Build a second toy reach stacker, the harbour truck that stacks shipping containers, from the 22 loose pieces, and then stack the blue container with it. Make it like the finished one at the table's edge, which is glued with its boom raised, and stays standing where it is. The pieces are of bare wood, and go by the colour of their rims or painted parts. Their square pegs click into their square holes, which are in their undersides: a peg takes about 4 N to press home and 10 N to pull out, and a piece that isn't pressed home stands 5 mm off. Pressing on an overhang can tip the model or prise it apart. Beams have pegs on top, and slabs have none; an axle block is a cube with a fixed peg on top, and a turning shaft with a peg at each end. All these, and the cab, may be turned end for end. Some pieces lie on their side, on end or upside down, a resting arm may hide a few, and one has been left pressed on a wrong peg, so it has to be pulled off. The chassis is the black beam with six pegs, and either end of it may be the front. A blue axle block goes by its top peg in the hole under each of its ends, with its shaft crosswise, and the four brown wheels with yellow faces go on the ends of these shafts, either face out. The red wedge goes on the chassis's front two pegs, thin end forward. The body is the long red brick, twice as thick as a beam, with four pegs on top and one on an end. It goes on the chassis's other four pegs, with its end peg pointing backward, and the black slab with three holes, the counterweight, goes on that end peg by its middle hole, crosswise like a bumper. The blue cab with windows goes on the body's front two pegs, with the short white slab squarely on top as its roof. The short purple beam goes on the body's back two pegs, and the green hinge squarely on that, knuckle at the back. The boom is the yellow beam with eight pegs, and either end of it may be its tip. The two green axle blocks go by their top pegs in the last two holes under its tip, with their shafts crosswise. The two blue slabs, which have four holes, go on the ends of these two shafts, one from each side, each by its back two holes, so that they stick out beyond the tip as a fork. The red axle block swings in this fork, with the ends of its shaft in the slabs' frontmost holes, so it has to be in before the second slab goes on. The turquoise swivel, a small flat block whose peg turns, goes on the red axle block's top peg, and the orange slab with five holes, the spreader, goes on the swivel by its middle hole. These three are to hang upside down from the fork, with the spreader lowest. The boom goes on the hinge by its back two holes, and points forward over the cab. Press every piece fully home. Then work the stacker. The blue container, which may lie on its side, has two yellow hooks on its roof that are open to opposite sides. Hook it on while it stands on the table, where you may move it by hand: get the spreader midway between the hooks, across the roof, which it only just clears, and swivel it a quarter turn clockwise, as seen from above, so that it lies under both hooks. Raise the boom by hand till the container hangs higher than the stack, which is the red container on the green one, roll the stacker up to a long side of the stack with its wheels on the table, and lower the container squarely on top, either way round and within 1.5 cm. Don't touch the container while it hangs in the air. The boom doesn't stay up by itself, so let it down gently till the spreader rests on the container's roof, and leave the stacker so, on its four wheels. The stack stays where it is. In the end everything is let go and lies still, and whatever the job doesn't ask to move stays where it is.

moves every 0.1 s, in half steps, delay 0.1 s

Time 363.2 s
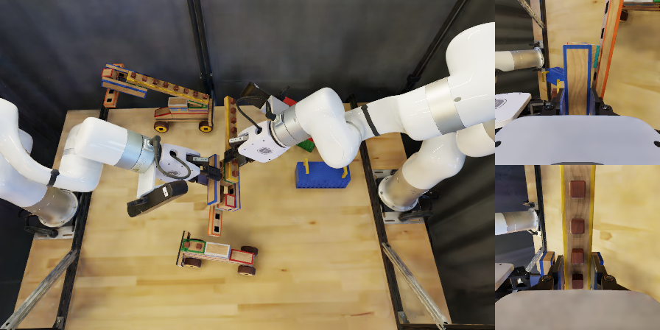C564 R486684341430572496429430496031e622601331 L476681328570571504571430504031e339599326

L503504498
L504508500
L507510500499498498490
L504508500
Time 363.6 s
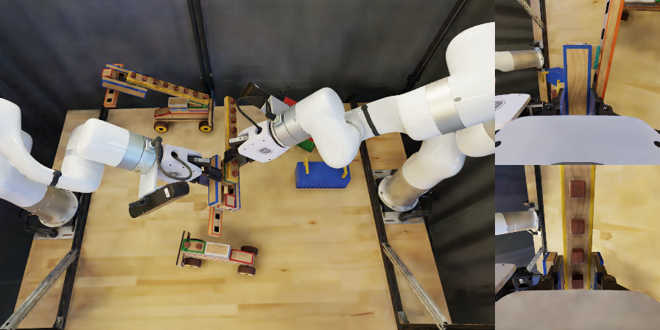C564 R486685341430572496428430496031e622601331 L477682328570571504571430504031e340599326

L501506497
R498496501
R498496501
R498496501
R498496501
R498496501
hold
L496494500
L491488501
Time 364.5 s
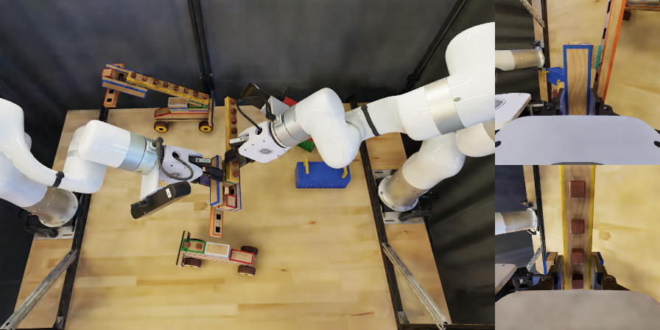C564 R486685341431572496428430496031e622601331 L478682327570571504571430505031e341599325

L493490500
R503504501 L497498499
R503506501 L502502499
R502504499 L503504501
